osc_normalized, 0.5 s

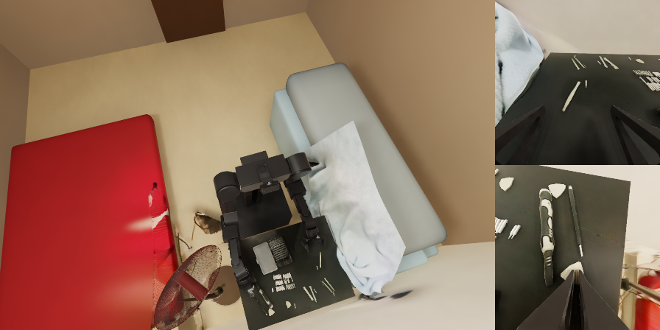R 522 -227 6, 58 14 -80, 20 -98 -3, 7. L 440 224 53, 93 -1 -37, -1 -100 -1, 99. Camera 384 -202 1591, -37 11 -92, 30 96 0

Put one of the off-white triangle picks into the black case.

[-0.033, -0.026, 0.108, -0.006, 0.003, -0.084, 0.04, 0.000, 0.000, 0.000, 0.000, 0.000, 0.000, -0.98]
